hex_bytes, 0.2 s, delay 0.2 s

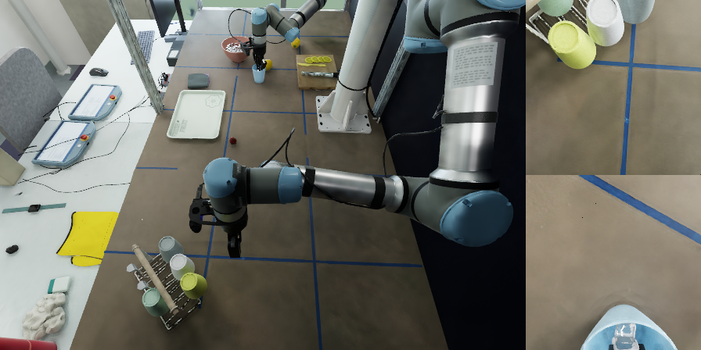R -24 942 1396, 0 100 0, -45 0 89, 22. L -77 739 293, 1 100 0, -2 0 100, 88. Camera 1011, 0 82 57, 100 1 0

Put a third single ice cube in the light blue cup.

8067FF7D7800800800943800800800800800800000
